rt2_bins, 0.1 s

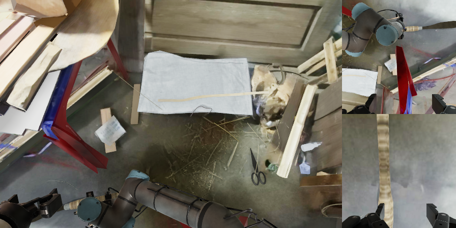R 361 401 99, 7 21 -97, -99 -6 -9, 71. L 363 391 641, 50 -2 -87, 2 100 -1, 88. Camera 239 86 1311, 38 -7 -92, -17 -99 0

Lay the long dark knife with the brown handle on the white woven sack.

0 128 128 128 128 128 128 51 128 128 128 128 128 128 0
